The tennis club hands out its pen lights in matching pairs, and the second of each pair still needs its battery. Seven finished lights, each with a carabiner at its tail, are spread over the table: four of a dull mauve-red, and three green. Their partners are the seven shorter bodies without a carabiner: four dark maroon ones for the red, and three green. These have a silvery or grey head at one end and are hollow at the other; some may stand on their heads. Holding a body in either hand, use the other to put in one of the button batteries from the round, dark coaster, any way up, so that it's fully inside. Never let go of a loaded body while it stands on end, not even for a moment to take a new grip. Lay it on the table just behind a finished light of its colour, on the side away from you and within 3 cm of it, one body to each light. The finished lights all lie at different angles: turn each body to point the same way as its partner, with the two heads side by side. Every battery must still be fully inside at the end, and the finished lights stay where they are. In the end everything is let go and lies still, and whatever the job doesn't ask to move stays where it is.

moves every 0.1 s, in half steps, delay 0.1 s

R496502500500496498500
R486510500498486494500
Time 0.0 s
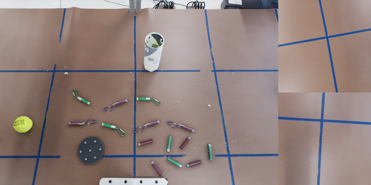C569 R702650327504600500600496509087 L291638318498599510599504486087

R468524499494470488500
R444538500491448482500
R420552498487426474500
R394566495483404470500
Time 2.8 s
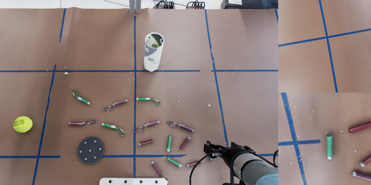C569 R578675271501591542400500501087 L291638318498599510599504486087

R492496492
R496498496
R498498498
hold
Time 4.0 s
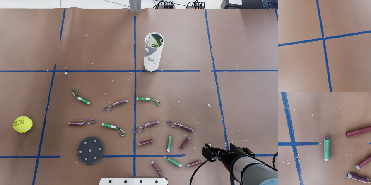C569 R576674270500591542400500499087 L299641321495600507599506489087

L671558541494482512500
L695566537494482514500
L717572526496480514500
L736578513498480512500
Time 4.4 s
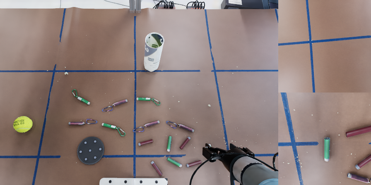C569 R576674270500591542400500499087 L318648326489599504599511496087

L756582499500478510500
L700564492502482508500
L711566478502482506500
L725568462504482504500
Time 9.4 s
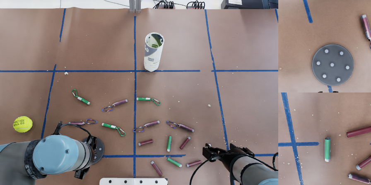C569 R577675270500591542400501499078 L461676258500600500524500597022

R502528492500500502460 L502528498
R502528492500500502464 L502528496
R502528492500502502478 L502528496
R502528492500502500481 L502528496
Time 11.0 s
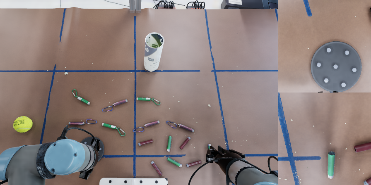C569 R578685268500591542400500499028 L461686257500600500524500597022

R498510496 L502508500
R498508498 L502508500
R498508498 L502508498
R498508498 L502508498
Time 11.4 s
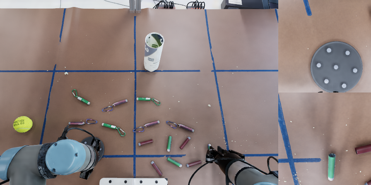C569 R578686267500591542400500499028 L461687257500600500524500597022

R498508496 L502508498
R498508496 L502508498
R498508496 L502508500
R498508496 L502508500
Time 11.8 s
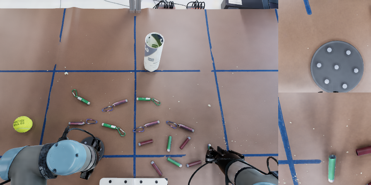C569 R579687267500591542400500499028 L461688257500600500524500597022

R498508498 L502506500
R498506498 L502504500
R498504498
hold
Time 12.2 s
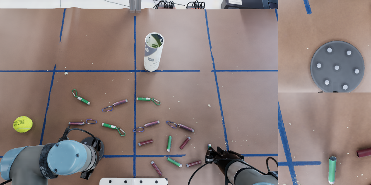C569 R579688267500591542400500499028 L461688257500600500524500597022

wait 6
R500506502 L494504500
R498512504 L490508500
R498518504 L486512502
R498518506 L482514503
R498518506 L484514502
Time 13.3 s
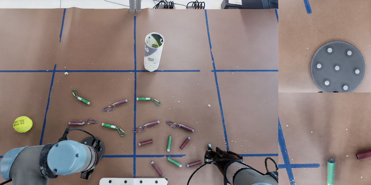C569 R578689267500591542400500499028 L461689257500600500524500597022

R498518506 L486514502
R498518506500502500500 L488514504
R500516504 L488514504
R500514504 L490514504
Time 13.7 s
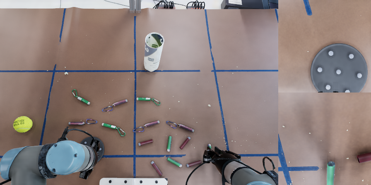C569 R578692267500591542400500499028 L460691257500600500524500597022

R500512504 L490512504
R500510504 L492510504
R500510504 L492510504
R500510504 L494508504
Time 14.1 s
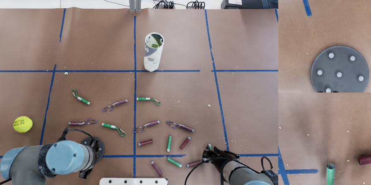C569 R577693267500591542400500500028 L459692257500600500524500597022

R502508502 L494508504
R502508502 L496508504
R502508502 L496508504
R502508502 L496510502
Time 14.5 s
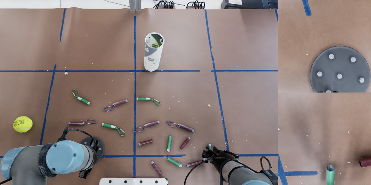C569 R577694267500591542400500500028 L459693257500600500524500597022

R500508502 L496510502
R500508502 L496510502
R500508502 L496508502
R500508504 L496508502
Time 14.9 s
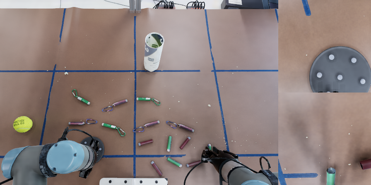C569 R577695267500591542400500500028 L458694257500600500524500597022

R502508504 L496508502
R502506504 L496508502
R502504502 L496506502
L498504502
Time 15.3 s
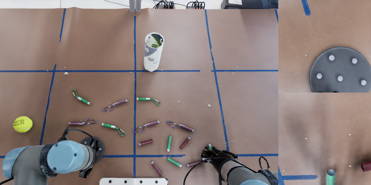C569 R577696268500591542400500500028 L458695257500600500524500597022

hold
hold
hold
R500502502 L498502502
hold
hold
hold
hold
hold
hold
hold
hold
hold
hold
R500502498 L500502498
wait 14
R502500498 L500502500
R502498498
hold
hold
hold
hold
hold
hold
hold
hold
hold
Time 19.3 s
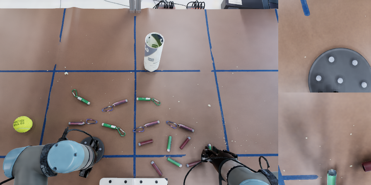C569 R578696268500591542400500500028 L458696257500600500524500597022

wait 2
L500500500
R500500502 L500498500
R500500502
R500498502
R500498502500500500471 L500498500498500500477
R500498502500500500471 L500498500498500500477
R500500502500502500471 L500498500498500500477
R500500500
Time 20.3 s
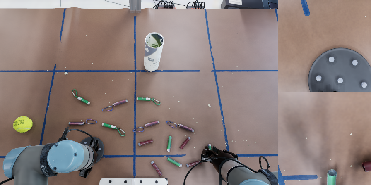C569 R578696268500591542400500500019 L458696257500600500524500597012

R500500500500500500480 L500494504500500500487
R498500500500500500488 L500494504500500500492
R498500498500500500488 L500494504500500500492
R498500498500500500488 L500494506500500500492
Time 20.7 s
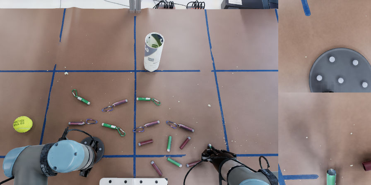C569 R578696268500591542400500500011 L458696257500600500524500597007

L502496506
L502496506
L502496504
L502496504
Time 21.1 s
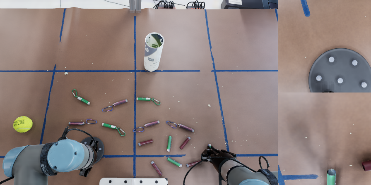C569 R578696268500591542400500501011 L458696258500600500524500597007

R500492500 L500490502
R500486500 L500486500
R500474500 L500476500
R502466500 L500466498
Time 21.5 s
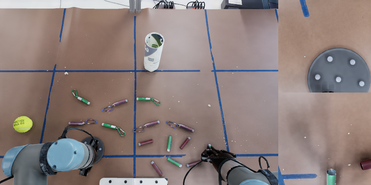C569 R577695268500591542400500500011 L458694258500600500524500597007

R504460500 L498460498
R504456502 L498456498
R504464502 L498466498
R504476502 L498478498
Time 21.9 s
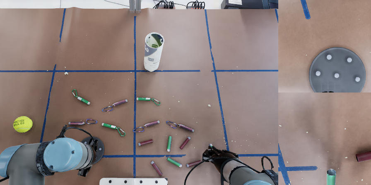C569 R577691268500591542400500500011 L458690258500600500524500597007

R504486500 L498488498
R504494500 L498496498
R504498500
hold
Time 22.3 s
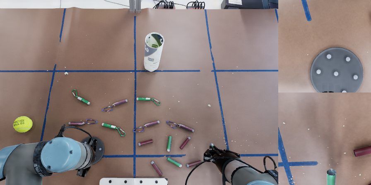C569 R577689268500591542400500500011 L458687258500600500524500597007

hold
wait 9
R488500502 L510494504
R476500505 L518490507
R464500507500504500490 L528484511
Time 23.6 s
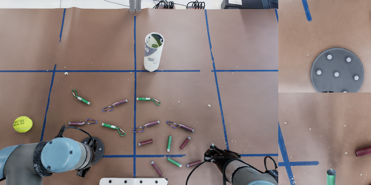C569 R577689268500591542400500500011 L458688258500600500524500597007

R458500509500508500490 L534482515
R454500509500512500490 L539480519500498500492
R454498509498514500490 L539480519
R454498509498516500490 L541478521
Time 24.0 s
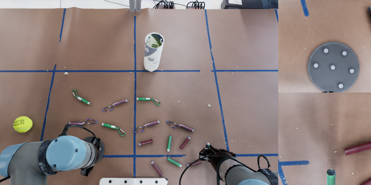C569 R573689269501591542400500503011 L462686259500600500524500597007

R454498509496520500490 L541478521500496500492
R452498509496522500490 L541478521
R452498509494526500490 L541478519500494500492
R452498509492528500490 L539478519500494500492
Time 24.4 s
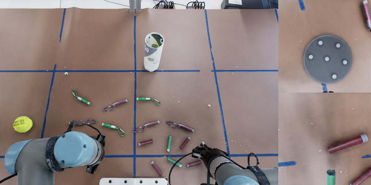C569 R566688270505591540401500512011 L468683261500600500523500597007

R452498509490530502490 L539478519500494500492
R452498509488532502490 L539476519500494500492
R452498509486534504490 L541476519500494500492
R452498509484536504490 L541476519500494500492
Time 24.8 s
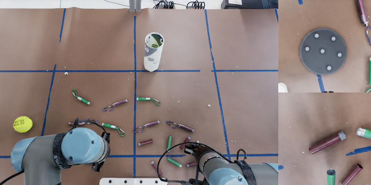C569 R561688270508593536403500523011 L472681263500600500521501598007

R452496509482538507490 L541476519500494500492
R452496509480540509490 L541476519500492500492
R452496507478542509490 L541476519500492500492
R452496507474542513490 L541476521500492500492
